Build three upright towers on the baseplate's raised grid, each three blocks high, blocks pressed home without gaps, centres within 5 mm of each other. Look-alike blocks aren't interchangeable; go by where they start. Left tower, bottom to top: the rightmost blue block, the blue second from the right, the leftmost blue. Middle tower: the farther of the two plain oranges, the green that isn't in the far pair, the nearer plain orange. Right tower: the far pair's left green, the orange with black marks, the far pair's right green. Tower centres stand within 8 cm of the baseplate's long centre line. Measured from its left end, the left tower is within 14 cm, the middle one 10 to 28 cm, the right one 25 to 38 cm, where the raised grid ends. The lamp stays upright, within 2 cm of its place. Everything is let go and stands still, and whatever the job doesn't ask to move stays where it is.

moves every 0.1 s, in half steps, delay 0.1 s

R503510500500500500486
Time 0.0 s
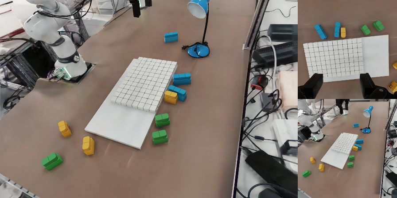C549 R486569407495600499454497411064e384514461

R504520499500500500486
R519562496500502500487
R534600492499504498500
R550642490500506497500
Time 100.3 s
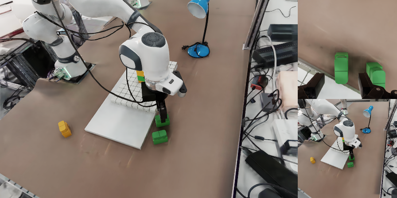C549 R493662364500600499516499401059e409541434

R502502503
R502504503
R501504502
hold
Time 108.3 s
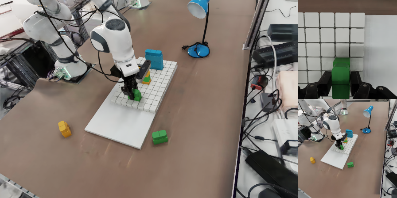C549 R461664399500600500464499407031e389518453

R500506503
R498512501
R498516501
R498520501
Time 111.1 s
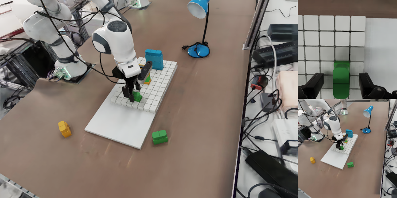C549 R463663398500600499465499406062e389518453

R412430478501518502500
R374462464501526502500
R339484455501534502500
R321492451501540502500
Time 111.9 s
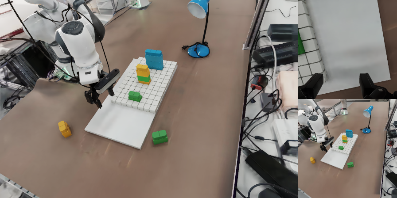C549 R427654381499600500441499419063e372512457

R334486454500542497500
R335486453498540497500
R338496453498540497500
R341506454499538496500
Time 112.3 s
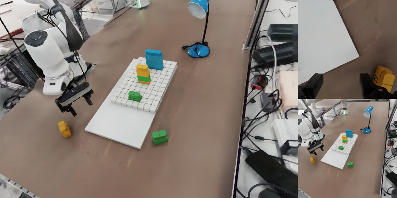C549 R401653371498600500425499434063e365511457

R360536462500534497500
R378564466500530497500
R422572478500524497500
R453568487502516499500
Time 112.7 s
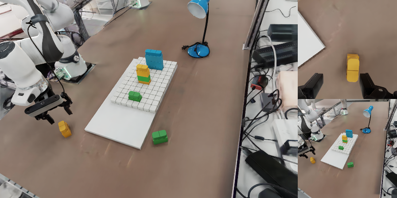C549 R379657363499600499415499447063e363512454

R482546496502510499500
R496522498502506496500
R503504498502504496500
R505494496501504494500
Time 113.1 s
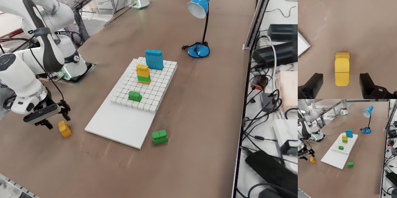C549 R374665363498600500413498451063e367514447

R506492498501504494500
R506494501501504494500
R504496502
R502496503
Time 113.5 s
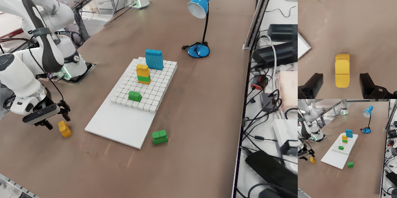C549 R375665362499600499413499452063e367514447

R500496503
R500496503
R500496503
R500496503
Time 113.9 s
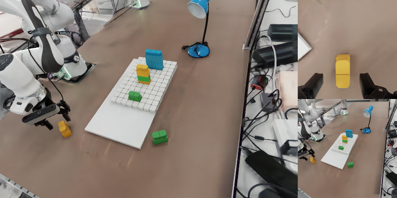C549 R375665362500600499412500452063e367514447

R500496503
R500496503
hold
hold
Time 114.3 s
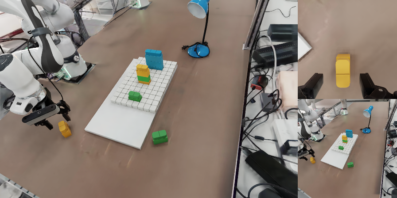C549 R375664362500600500412500452063e367514447

hold
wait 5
R498516501
R497528500
R497546500
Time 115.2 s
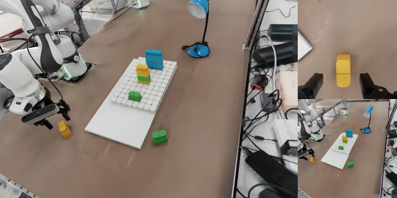C549 R375664362501600500412501452063e367514447

R495564496
R495572494
R496572491498500507500
R496560491498500507500
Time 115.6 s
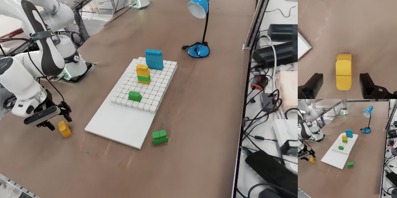C549 R375669363502600501412502452063e369516445

R499544488
R500530487498500504482
R499520486497500502482
R501516484497500502483
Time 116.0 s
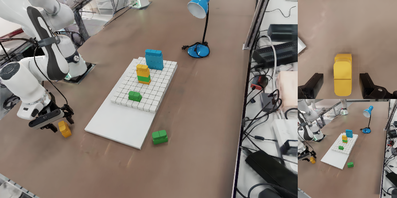C549 R375674364500600501412501452056e371517441

R501516484497500502495
R501516484
R500516487
R499514488
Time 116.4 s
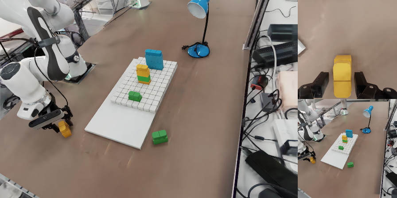C549 R375674363500600500412500452045e372518440

R498510491
R499504496
hold
R501496502
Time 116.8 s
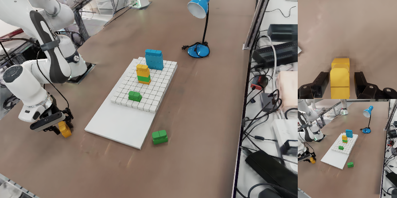C549 R375676362499600500412499452045e373519438

R501494502499500498460
R501492502499500498460
R502492503500500497460
R501492504502500499469
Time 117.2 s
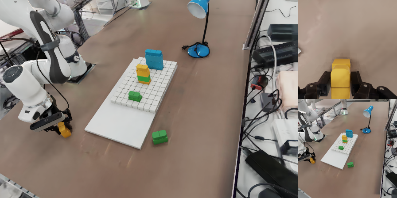C549 R374676361499600500412499452031e373519438

R501480504502500499470
R502468506502500499470
R513426510502498499490
R524384519502494499490
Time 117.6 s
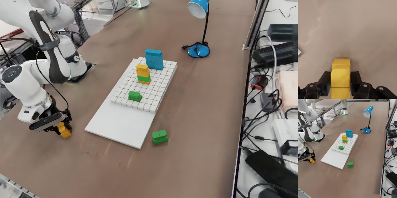C549 R375675361499600499413499452031e372518440

R561350539502488499490
R599332559502482499490
R635358581502476499490
R653394596502470499490
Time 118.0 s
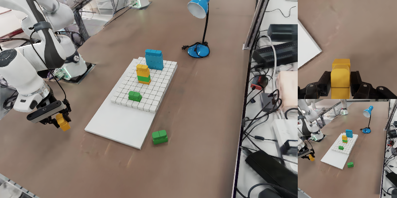C549 R384657362499600500417499444031e366513451

R658444602501468502490
R652482601501466504490
R647500597500466507490
R645506591500466507490
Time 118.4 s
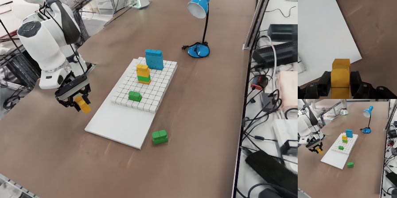C549 R411646374502600500429501429031e362510461

R646506586500468507490
R648506579499468506490
R654506570499468506490
R659506566501470504490
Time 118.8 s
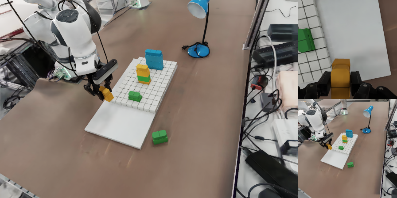C549 R434646388501600499445500416031e367511462

R646512559502474506490
R628516552502478506490
R588526534503486508490
R553534521502492506490
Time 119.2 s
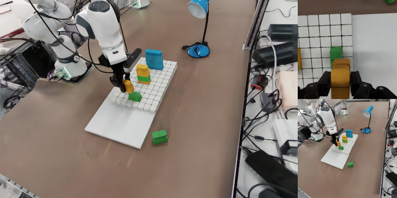C549 R456647397502600499460500408031e376512460

R522532509502500506490
R507526502
R504518502
R504512502
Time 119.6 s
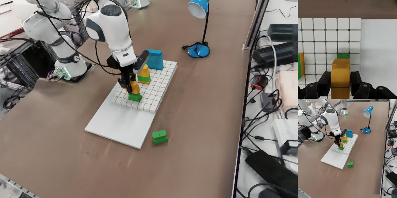C549 R461651399500600500463500407031e382514458

R504508502
R504504502
R504504502
R504502502
R504502502
R504502502
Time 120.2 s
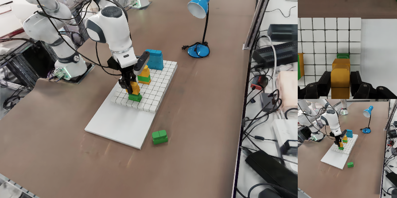C549 R461652399500600500463500407031e383515457

hold
hold
hold
R498500497
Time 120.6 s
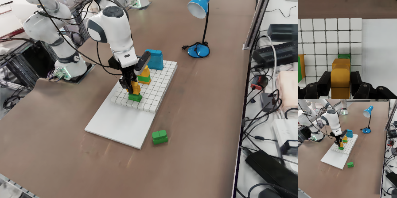C549 R461653399499600500462500408031e383515457

hold
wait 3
R497508500500498500490
R497516500500498497490
R497520500
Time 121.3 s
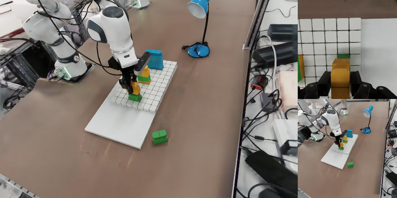C549 R461653399499600500461499408031e383515457

R496520501
R494518505
R494512505
R494508505
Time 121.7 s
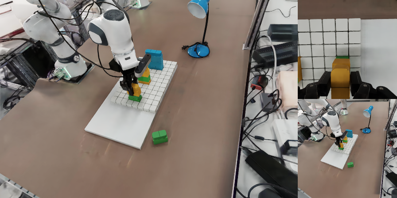C549 R462655398500600499461499408031e385516456

R494504505
R492502506
R492502506
R492502506
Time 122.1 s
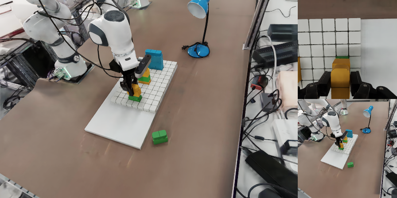C549 R462656398500600499461499408031e385516456

R492502506
R494500505
R494498502
R496496501
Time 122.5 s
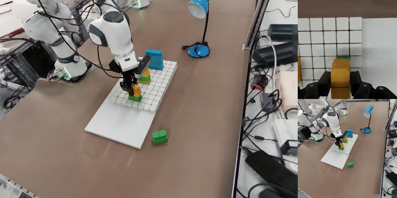C549 R461657399500600500462500408031e385516456

R496500501
R497506500
R498512501
R498516501
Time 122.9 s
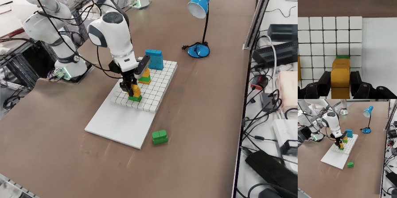C549 R461657399501600500462500407031e385516456

R500520500
R502524499
R503526498
R503528498
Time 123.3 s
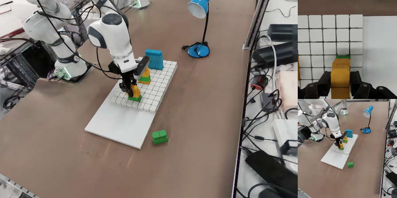C549 R460659399501600500462500407031e386516456

R506530498
R506530498
R506530498
R504530499
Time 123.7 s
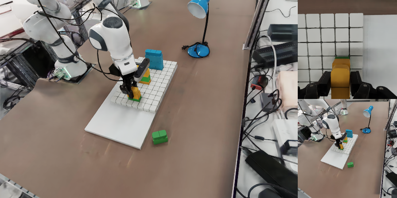C549 R460661399501600500462500407031e387517455

R504530499
R504530499
R504530499
R504530499
R504530499
R504530499
R504530499
R504530499
R502514499501498502520
R500498500501498502520
R500490500501498502520
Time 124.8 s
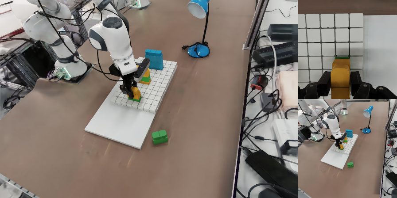C549 R460662399501600500463500407037e387517455

R500480500501500502514
R500446500501500502516
R500412503501500502512
R502384496501498502511
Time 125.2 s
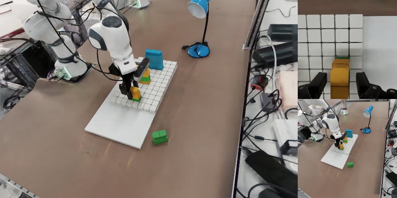C549 R460660399502600500463500407056e385516456

R503366488500496503500
R514390462498488504500
R522420436499482506500
R538460400498472507500
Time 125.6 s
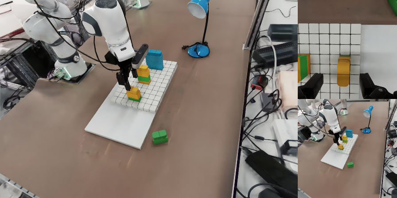C549 R463643398504600501466502406063e379513459

R552488372499466508500
R567510356500462510500
R578524347500462510500
R587550346502460509500
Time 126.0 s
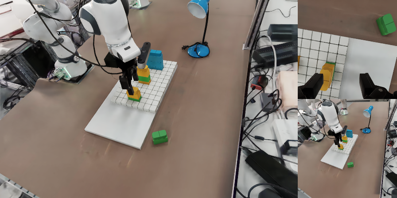C549 R468637382504600499483500402063e384516454

R591568348502460509500
R590598353503462508500
R590618356503462508500
R583622376505468506500
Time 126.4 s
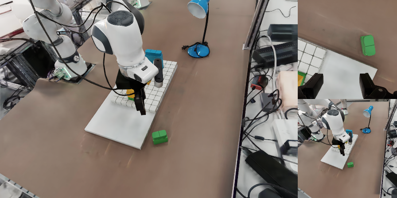C549 R478645360502600498504498400063e398528441

R574618395504472505500
R556588428505482504500
R544556455504488502500
R529524479504494502500
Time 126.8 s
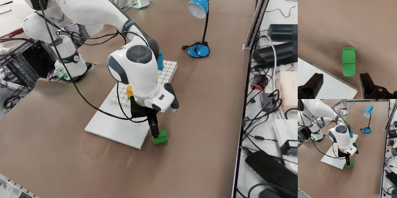C549 R485662345501600498518498402063e408545428

R521504492
R514498499
R510498503
R508504504
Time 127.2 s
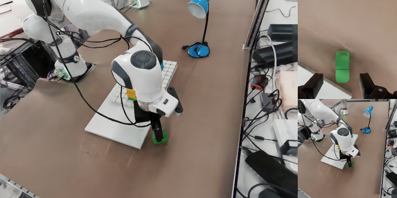C549 R488663343501600498520498402063e410550426

R506506505
R507508502
R506508498
R504508495
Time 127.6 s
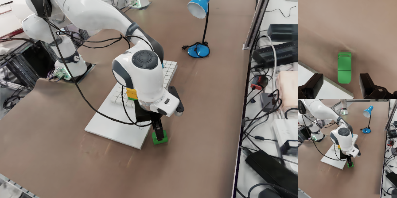C549 R488663344501600500520500402063e410550426

R501504494
hold
hold
R498496501
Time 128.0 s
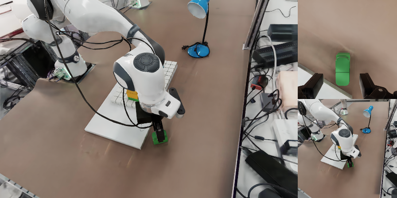C549 R489664343500600500520500402063e411552425

R497496502
R497498502
R497498502
R497498502
R497498502
R496498501
R496498501
R497498502
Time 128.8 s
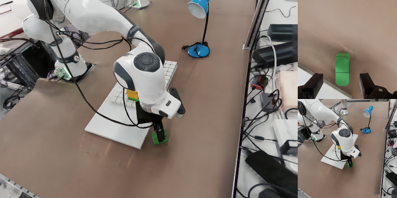C549 R489664343500600500520500402063e411552425

R497498502
R497498502
R497498502
R498498504
R500512503
R504526502500502500500
R504546502
R507562500
